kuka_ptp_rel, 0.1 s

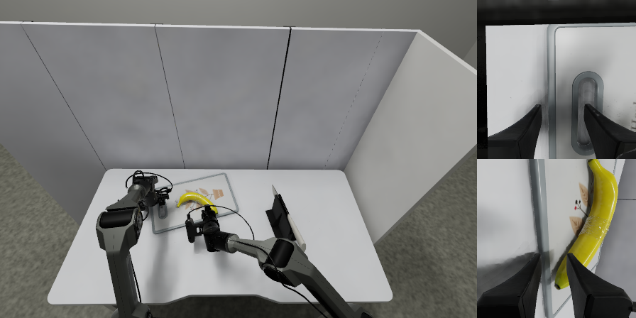R joints 58 144 -105 -67 36 0, 399 147 32, 69 23 -68, 66 19 73, 29. L joints 10 127 -87 7 46 -12, 452 383 25, 18 6 -98, 32 -95 0, 52. Camera -106 36 940, 68 -1 -73, 1 -100 2

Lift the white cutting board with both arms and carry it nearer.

R: PTP_REL {A1 -0.04, A2 0.29, A3 0.15, A4 -0.59, A5 -0.18, A6 0.68}
R: GRIP(28.3)
L: GRIP(51.1)
